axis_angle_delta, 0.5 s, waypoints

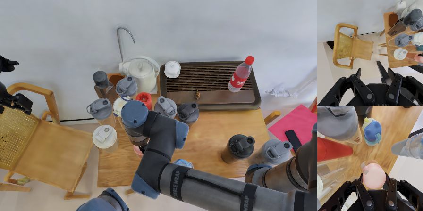R 320 62 140, 0 0 -100, -92 -40 0, 70. L 397 447 354, 0 1 -100, -14 -99 -1, 87. Camera 63 13 997, 45 -3 -89, -7 -100 0

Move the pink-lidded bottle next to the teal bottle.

right position: 5.5 -4.4 0.1; rotation: -0.01 0.00 1.00 24.3; gripper: 3.0
left position: 0.0 0.0 0.0; gripper: 8.7
